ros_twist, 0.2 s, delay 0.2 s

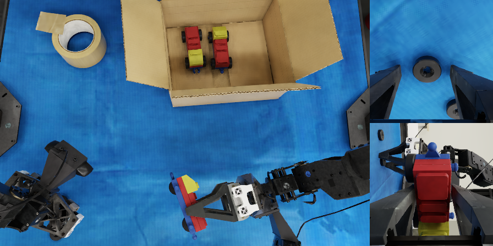R -172 -17 141, -29 96 -1, -1 1 100, 31. L -167 267 17, 0 1 -100, -58 -82 -1, 43. Camera -135 11 681, 21 -2 -98, 1 -100 2

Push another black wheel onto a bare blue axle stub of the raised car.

right_twist: {linear: {x: 0.000, y: 0.000, z: 0.000}, angular: {x: 0.00, y: 0.00, z: 0.00}}
right_gripper: {position: 0.020}
left_twist: {linear: {x: -0.003, y: 0.000, z: -0.009}, angular: {x: -0.02, y: 0.02, z: 0.00}}
left_gripper: {position: 0.043}
